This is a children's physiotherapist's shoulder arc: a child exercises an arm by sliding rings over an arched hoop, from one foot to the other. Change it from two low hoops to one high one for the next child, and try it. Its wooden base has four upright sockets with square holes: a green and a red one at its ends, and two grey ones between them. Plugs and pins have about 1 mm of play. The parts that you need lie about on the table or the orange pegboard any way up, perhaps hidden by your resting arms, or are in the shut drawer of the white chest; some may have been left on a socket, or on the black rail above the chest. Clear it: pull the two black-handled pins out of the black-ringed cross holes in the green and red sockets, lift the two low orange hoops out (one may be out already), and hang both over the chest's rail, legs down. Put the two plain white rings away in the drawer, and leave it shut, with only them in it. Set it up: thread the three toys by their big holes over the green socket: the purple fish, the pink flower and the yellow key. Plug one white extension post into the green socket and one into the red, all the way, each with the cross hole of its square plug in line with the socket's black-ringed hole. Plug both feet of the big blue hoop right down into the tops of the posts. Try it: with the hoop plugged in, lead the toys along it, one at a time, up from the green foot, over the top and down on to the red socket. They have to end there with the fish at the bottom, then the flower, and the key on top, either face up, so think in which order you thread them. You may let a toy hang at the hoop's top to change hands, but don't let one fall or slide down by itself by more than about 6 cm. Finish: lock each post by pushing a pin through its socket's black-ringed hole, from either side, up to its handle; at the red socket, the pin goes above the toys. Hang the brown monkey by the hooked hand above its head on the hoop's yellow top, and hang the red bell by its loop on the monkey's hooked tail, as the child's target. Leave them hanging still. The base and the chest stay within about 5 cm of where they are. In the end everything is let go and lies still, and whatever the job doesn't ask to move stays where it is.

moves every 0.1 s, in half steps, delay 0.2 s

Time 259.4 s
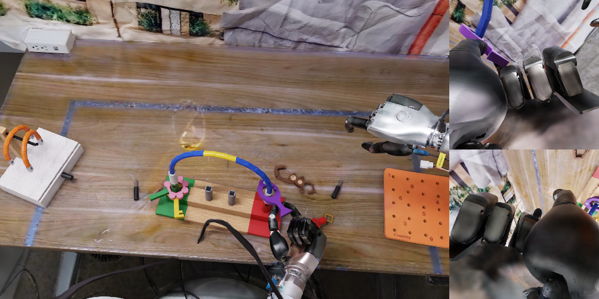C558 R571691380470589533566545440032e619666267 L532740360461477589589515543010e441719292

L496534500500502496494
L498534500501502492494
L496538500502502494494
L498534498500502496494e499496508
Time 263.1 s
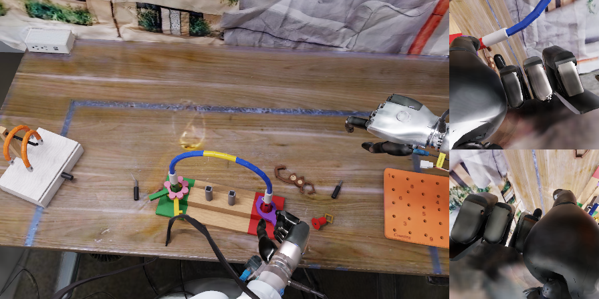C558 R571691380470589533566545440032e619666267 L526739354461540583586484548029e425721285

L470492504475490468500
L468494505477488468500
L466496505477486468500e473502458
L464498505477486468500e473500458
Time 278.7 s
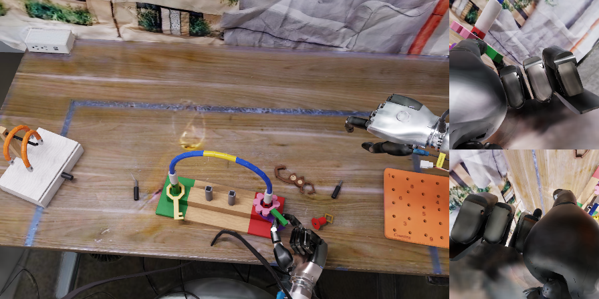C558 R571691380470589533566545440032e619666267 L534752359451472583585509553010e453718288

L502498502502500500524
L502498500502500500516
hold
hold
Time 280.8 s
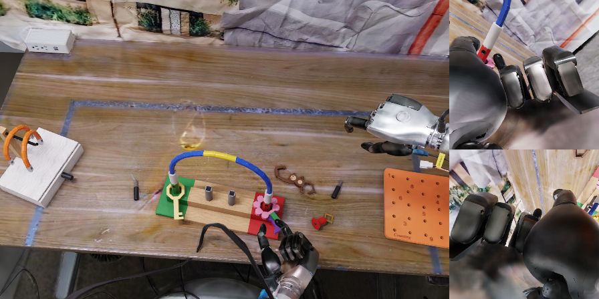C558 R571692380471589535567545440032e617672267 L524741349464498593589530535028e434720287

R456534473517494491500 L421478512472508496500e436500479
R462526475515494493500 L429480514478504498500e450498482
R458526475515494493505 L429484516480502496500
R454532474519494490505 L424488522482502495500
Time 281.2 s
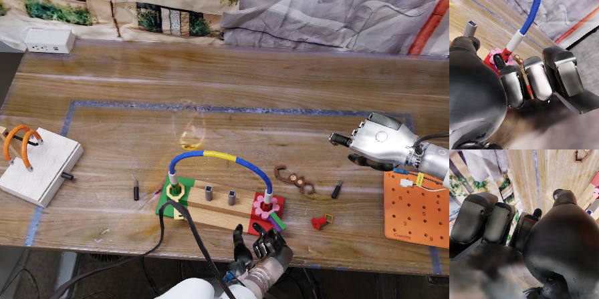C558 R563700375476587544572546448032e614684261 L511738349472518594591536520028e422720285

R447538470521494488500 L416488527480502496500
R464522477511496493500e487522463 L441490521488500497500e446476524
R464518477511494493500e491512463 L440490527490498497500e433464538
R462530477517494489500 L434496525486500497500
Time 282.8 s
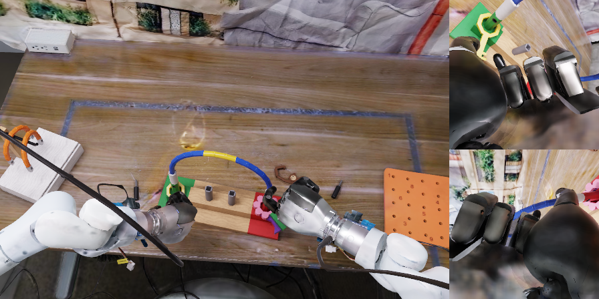C558 R532722360490564577590539480040e595705232 L463739362480562575596528503028e372682288

R435534467517490489500 L422504530481492491500
R450526472510492495500 L444502525488494495500e497498486
R450526476510494495500 L448500526489494493500e501512488
R450530482515494491500 L444498527485494487500
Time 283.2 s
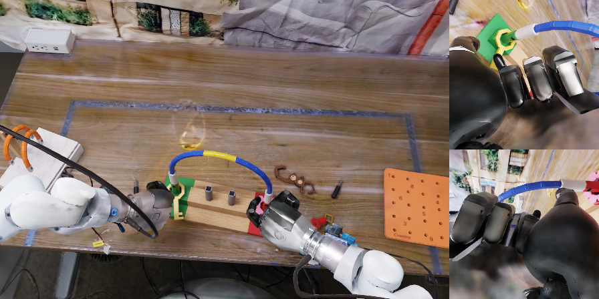C558 R524727356492555583593534487040e592705227 L452740366481571568597523504028e368675285

R434536473515490491500 L423494540483490489500
R452528478507492493500 L446496526487492493500
R452530482509494493500 L452490530491492491500e500498506
R451532490517494489500 L449484536489492487500e503498512
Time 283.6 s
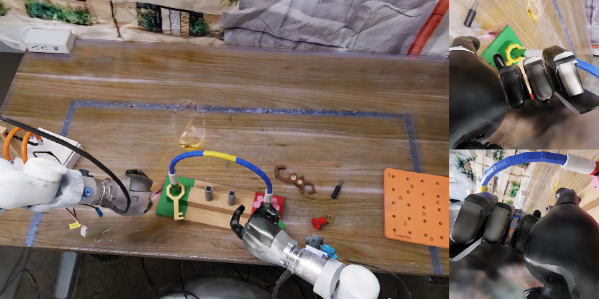C558 R515731354492547588596528494040e591705224 L442740371484579559599516506028e368674285

R436540483517492491500 L436480549487490483500
R455528486510494495500 L459484533491494489500
R451530490509494493500e501508516 L466488527493494493500
R444534497519494486500e502512530 L470484526493494489500
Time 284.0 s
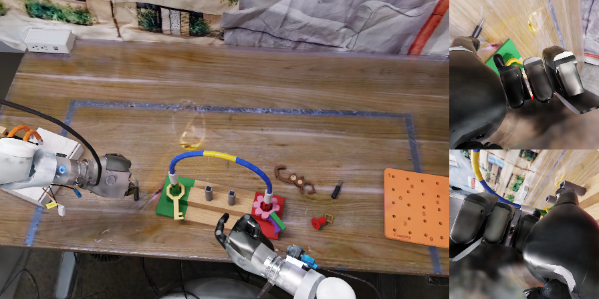C558 R506737352492537593598521500040e589706225 L432737378489584553599507510028e368673287

R437538493517492489500 L466482531495494488500
R435542491515490489500 L481492516498496494500
R436544497517492489500e496520548 L492500503
R438540499515494491500e503516556 L500500498
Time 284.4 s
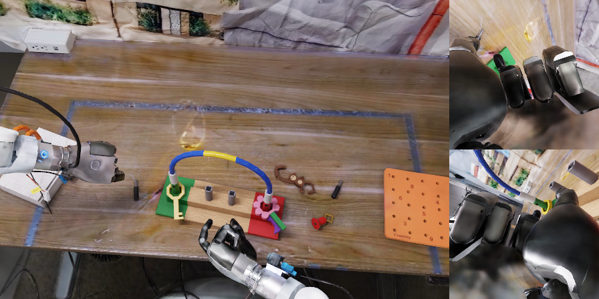C558 R497742352491524597599511506040e588709230 L428734383493587550599500512028e369672289

R438544499515492489500
R434546503517492489500
R442542505513494491500e523502611
R450538504511492489500e525494614
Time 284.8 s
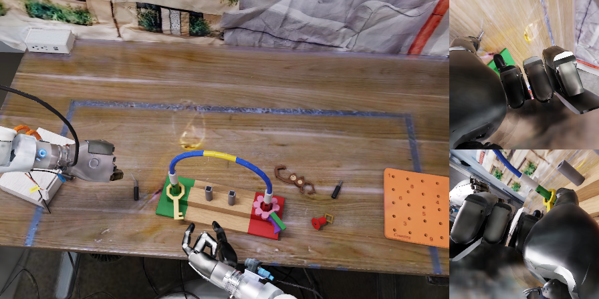C558 R485750354490513599600503509040e588712241 L428734383493587550599501512028e369672289

R454532502509492491500
R460530501507492493500
R470524502505494494500e497496562
R478518504506496496500e498496554
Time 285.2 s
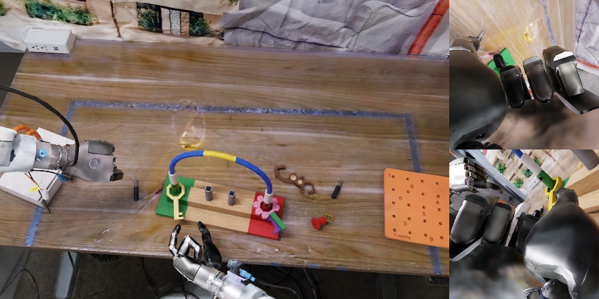C558 R477756355487507599599497513040e590712258 L428734382493587549599501512028e369672289

R480514502504498496500
R486518501502498496500
R486512501504498498500e495496535
R490512503e497492542
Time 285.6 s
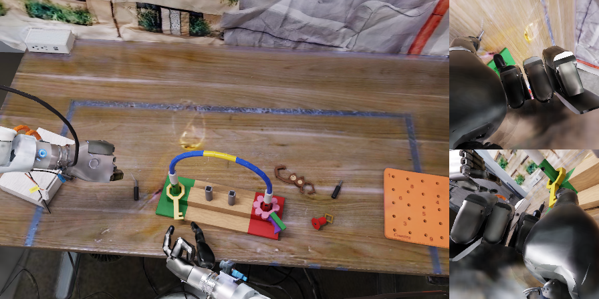C558 R473758356486505599599494514040e589712266 L428734382493587549599501512028e369672289

R486514501504498496500
R488512499
R494506498
Re503494518
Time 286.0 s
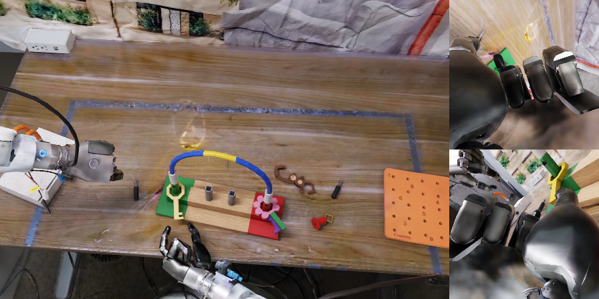C558 R471760357486502599599492515040e588712271 L428734382493587549599501512028e369672289

Re503492518
hold
R502504498
R502506500
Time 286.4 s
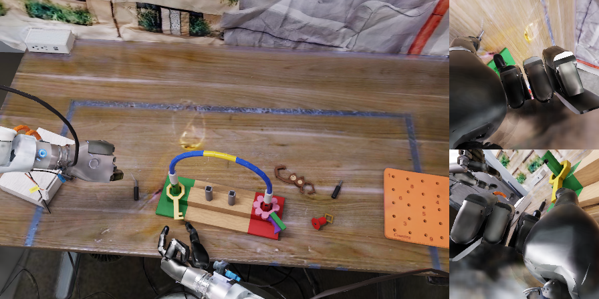C558 R471760357485502599599492515040e587711273 L428734382493587549599501512028e369672289

R502504500
hold
hold
hold
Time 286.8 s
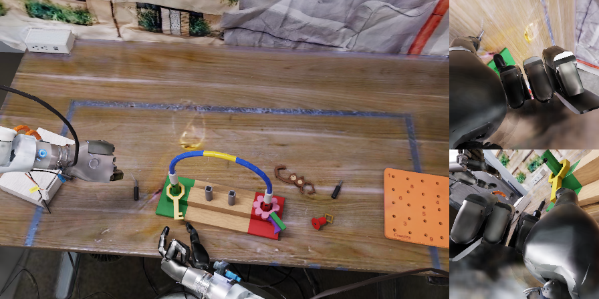C558 R471760357485502599599492515040e587711274 L428734382493587549599501512028e369672289

R499504512
R498504526
R495504541504500500500e488494545
R496500546506500500500e486490553
R495502537
R496502526
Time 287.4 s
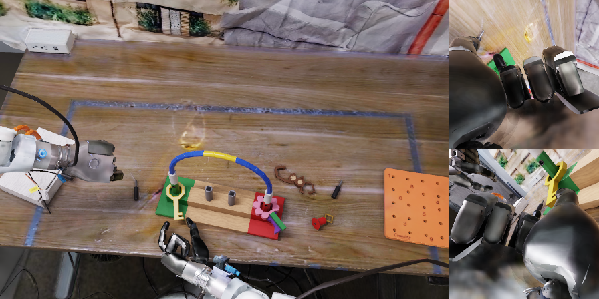C558 R471761363486501599599492514040e585711278 L428734382493587549599501512028e369672289

R496502522502500498500
R496502522e491488539
R496500520e494484545
R495500514
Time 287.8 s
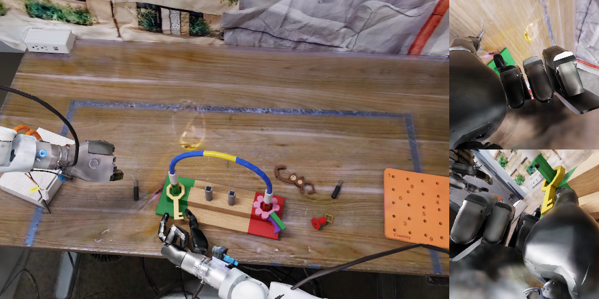C558 R470762368487500599599491513040e584710283 L428734382493587549599501512028e369672289

R495500510
R497502512
R497500514e492488529
R499498510502500500460e494488527
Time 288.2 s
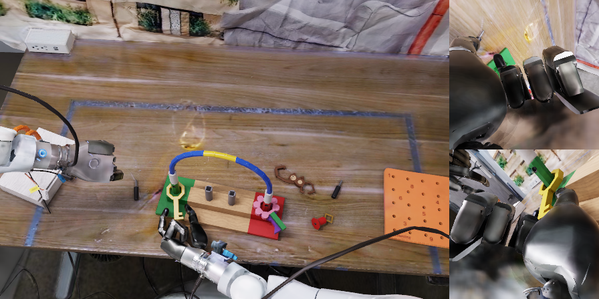C558 R470762371486500599599490514040e583708289 L428734382493587549599501512028e369672289

R496498502502498500460
R496502498500500500486
R498502498500500500494
R498502496500500500494
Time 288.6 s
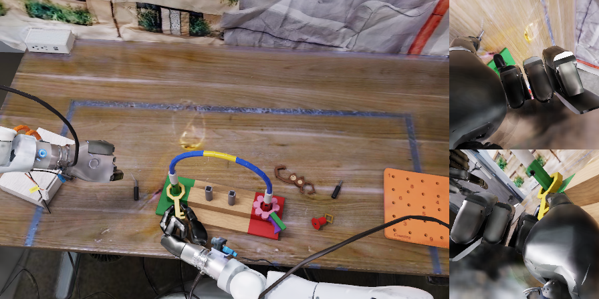C558 R470762372486499599599491514009e582707291 L428734382493587549599501512028e369672289

R498502498500500500494
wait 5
R498476502493510507494
R494450504485522513494
R488424503485528515494
R484412501489528515494
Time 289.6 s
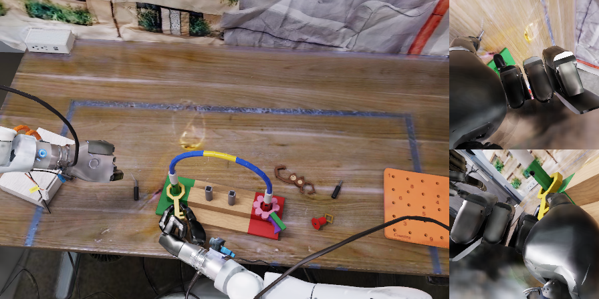C558 R470759373494505600600494506009e581707291 L428734382493587549599501512028e369672289

R480406500489530515494
R480404502491532515494
R480404502491530517494
R480412504491528519494
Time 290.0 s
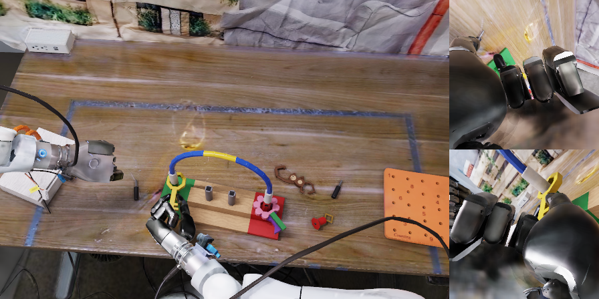C558 R468744373516513598599502484009e577710290 L428734382493587549599501512028e369672289

R488428505496522528494
R492444503499516536494
R502462502495514535494
R504466504493512533494
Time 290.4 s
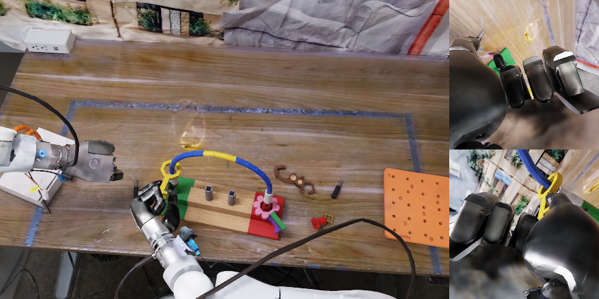C558 R465729373527521594593519468009e569713290 L428734382493587549599501512028e369672289

R508456503491512535494
R510450501487512537494
R512448503487512535494
R516446503487510533494
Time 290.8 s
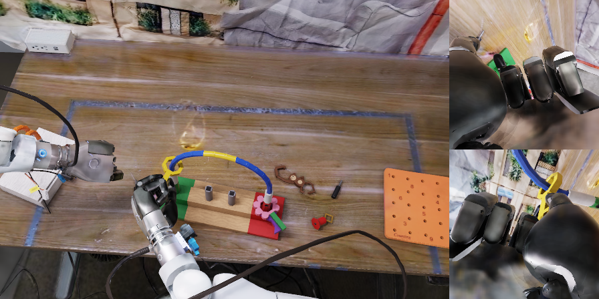C558 R466723373529535589584537459009e567716286 L428734382493587549599501512028e369672289

R520446502487510533494
R524444502487512535494
R528446502487512535494
R530448502487512535494
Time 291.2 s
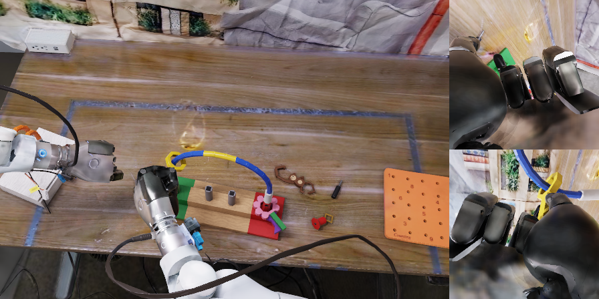C558 R469714373525550583570550449009e566717283 L428734382493587549599501512028e369672289

R536452501487512535494
R538454501487512535494
R542456501489512535494e495512468
R544458500489512537494e493514462
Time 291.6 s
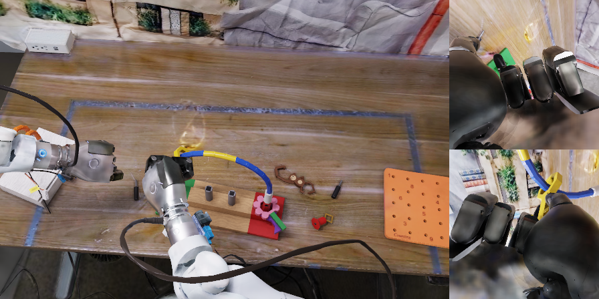C558 R475706372517564575553558438009e566718280 L428734382493587549599501512028e369672289

R546466498487512537494
R550468498487512537494
R550470498487510535494
R550474498489508533494
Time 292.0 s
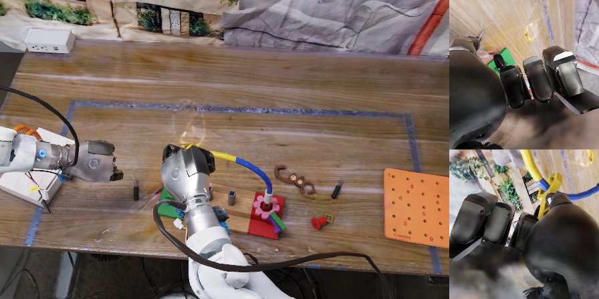C558 R483700372505573568533563430009e566720274 L428734382493587549599501512028e369672289

R554478498491506535494e521504456
R558482497491506537494e524504448
R564488497493508539494
R566490497495508539494
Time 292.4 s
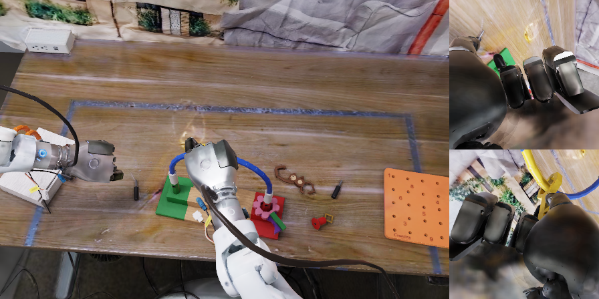C558 R491696370488578561515562423009e570721267 L428734382493587549599501512028e369672289

R564498493495506537494
R562500493497506532494
R562504493499506534494
R562508493501506536494
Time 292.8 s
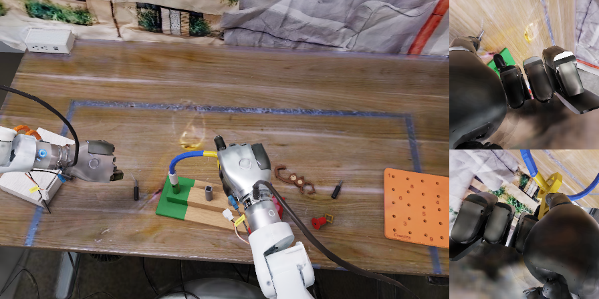C558 R501696369469575559496561421009e577719255 L428734382493587549599501512028e369672289

R566516493501508536494
R565518491499508536494
R563524491499510534494
R561524491501510532494
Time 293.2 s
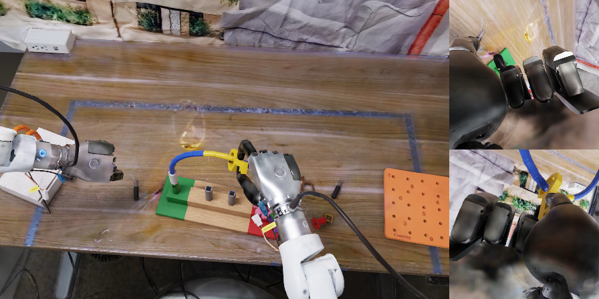C558 R511698367450563559477556421009e584714240 L428734382493587549599501512028e369672289

R555532492499510532494
R556536494499510532494
R552542494495510533494
R554548494493512533494
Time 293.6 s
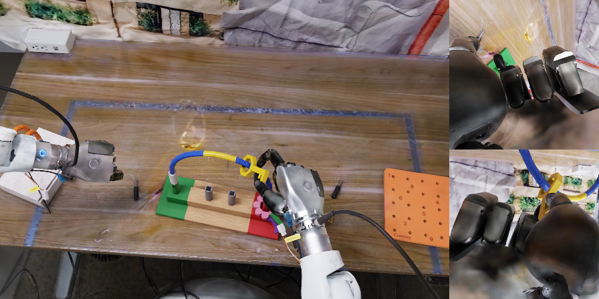C558 R520702365439549562460548422009e584710225 L428734382493587549599501512028e369672289

R536530497496508520494
R528528498495506516494
R524526498496504520494
R528532498494506521494
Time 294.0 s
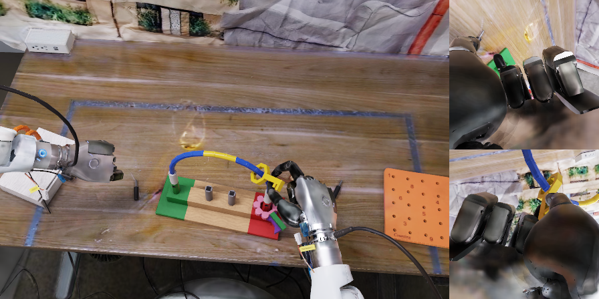C558 R526709364434540563448537423009e580709217 L428734382493587549599501512028e369672289

R520520498497504510494
R514514499499502508494
R510512499499502510494
R512516501499502510494
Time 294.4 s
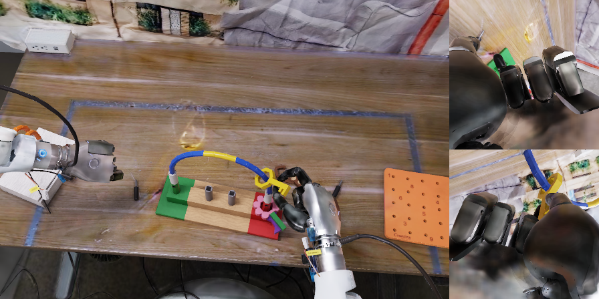C558 R529714364431535564443529423009e577708214 L428734382493587549599501512028e369672289

R510514501499502510494
R512514501499502508494
R512512499499502508494
R512512499499502508494
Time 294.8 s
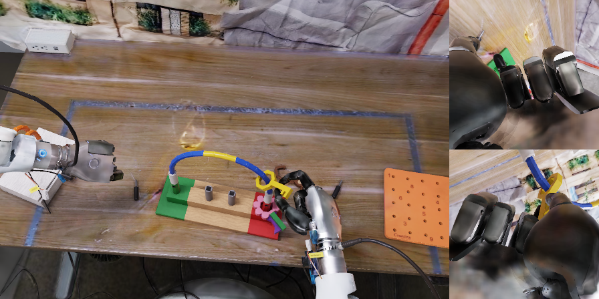C558 R531717364429531564441524423009e576708214 L428734382493587549599501512028e369672289

R508508501
R506502502
R504496502
R502496502
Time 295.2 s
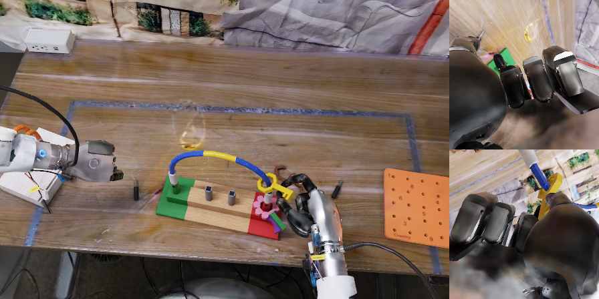C558 R532719363429529564439521423009e575709213 L428734382493587549599501512028e369672289

R502496502
R502496502
R502496502
R502496502
R502496502
R502496502
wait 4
R504514498501500514494
R508530497502502526494
R514548497502504530494
R510548497503502532494
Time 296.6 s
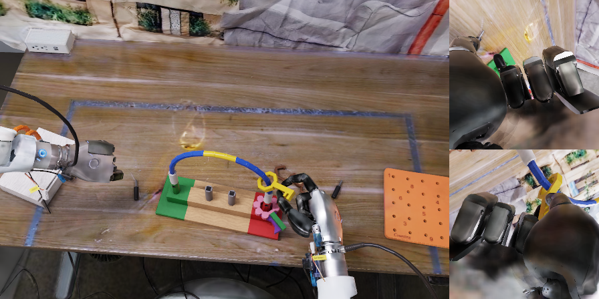C558 R533720363427521565437516424009e574709213 L428734382493587549599501512028e369672289

R504546498505500532494
R504546500505500532494
R502548500502500524494
R498550500499500518494
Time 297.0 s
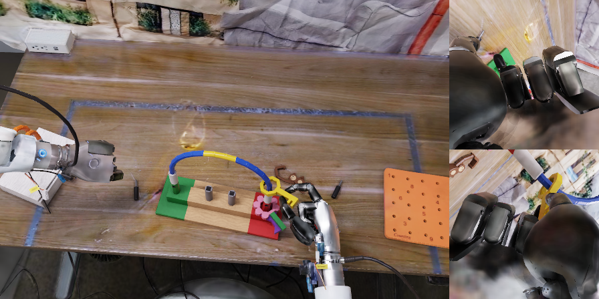C558 R535727363425501566434504425009e570712215 L428734382493587549599501512028e369672289

R496554500497498510494
R496560500492496503494
R498540500494498500494
R496532500492498499494
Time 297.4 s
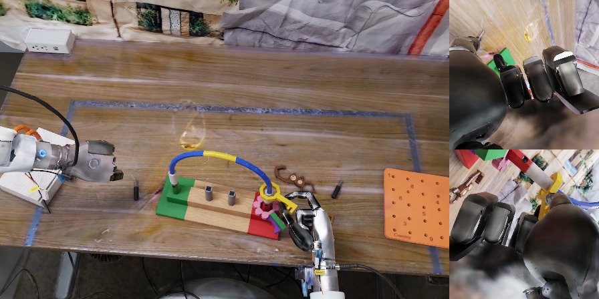C558 R535737363425496566434498425009e568714219 L428734382493587549599501512028e369672289

R494534498490496499494e514498505
R496534498490496499494e517498507
R496530498494496496494
R496518498
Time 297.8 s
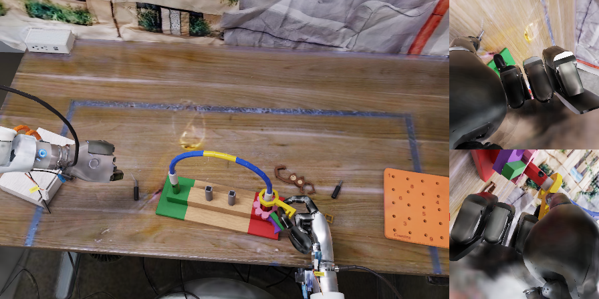C558 R536743364424500565435494424009e569715220 L428734382493587549599501512028e369672289

R496516498496496500494
R494516498
R496520500496498500494
R496520500494498498494
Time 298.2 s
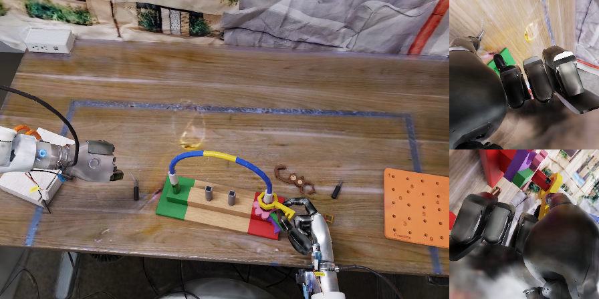C558 R536746364423502564437492423009e570715221 L428734382493587549599501512028e369672289

R496518498494498498494
R498514498
R498508498498498500536
R496506498498498500536
